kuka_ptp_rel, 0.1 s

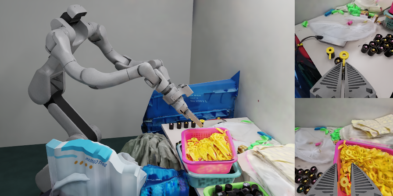R joints -3 -18 -31 -73 27 -64 2, 790 -127 205, 67 19 -72, 38 -92 11, 40. L joints 32 30 16 -95 -43 64 12, 649 235 75, 61 -12 -78, -21 -98 -1, 6. Camera 1068 -1665 907, -32 88 -34, 94 34 0

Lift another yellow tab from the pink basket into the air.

R: PTP_REL {A1 1.10, A2 2.65, A3 2.37, A4 4.46, A5 -0.02, A6 0.82, A7 -3.15}
R: GRIP(41.5)
L: PTP_REL {A1 0.04, A2 -0.33, A3 -0.27, A4 -0.03, A5 -0.10, A6 0.22, A7 0.36}
L: GRIP(0.0)
